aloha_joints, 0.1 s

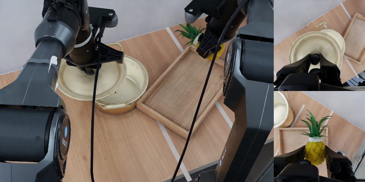R joints -35 102 -79 12 64 -65, 344 -310 126, 24 8 -97, 50 -86 5, 52. L joints -27 102 -83 -2 61 7, 370 -15 142, 24 -14 -96, -50 -87 0, 26. Camera -123 54 725, 54 -20 -81, -35 -94 0
[-0.463, 1.778, -1.454, -0.029, 1.058, 0.118, 0.28, -0.616, 1.772, -1.378, 0.203, 1.110, -1.132, 0.57]

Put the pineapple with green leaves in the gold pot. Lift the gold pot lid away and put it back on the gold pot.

[-0.372, 1.719, -1.381, -0.053, 1.044, 0.198, 0.00, -0.513, 1.711, -1.318, 0.155, 1.104, -0.945, 0.12]
